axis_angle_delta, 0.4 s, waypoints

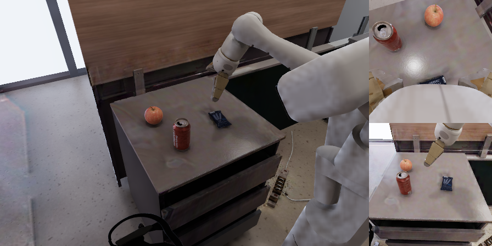R 580 -43 201, 35 32 -88, 85 -50 16, 169. Camera -55 486 676, 65 -43 -63, -55 -84 0

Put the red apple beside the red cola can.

position: 10.0 11.2 -4.1; rotation: 0.68 -0.02 -0.73 11.4
